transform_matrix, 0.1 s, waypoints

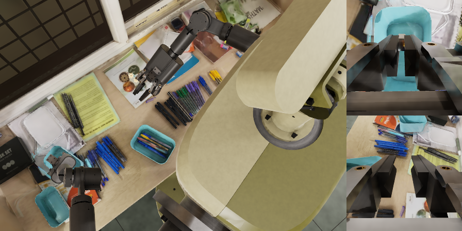R 448 -62 269, 21 69 -69, 98 -11 18, 19. L 572 313 109, 50 4 -87, 8 -100 0, 6. Base. Camera 104 186 1287, 19 -24 -95, -79 -61 0
right matrix: -0.051 0.977 0.206 0.448 0.712 -0.109 0.694 -0.062 0.700 0.182 -0.690 0.269; gripper: 0.019
left matrix: 0.863 0.077 0.499 0.572 0.065 -0.997 0.040 0.313 0.501 -0.002 -0.866 0.109; gripper: 0.006
base: 0.000 0.000 0.000

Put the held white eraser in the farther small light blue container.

right matrix: -0.044 0.978 0.205 0.448 0.714 -0.113 0.691 -0.062 0.699 0.176 -0.693 0.269; gripper: 0.021
left matrix: 0.863 0.036 0.505 0.572 0.034 -0.999 0.014 0.313 0.505 0.005 -0.863 0.093; gripper: 0.000
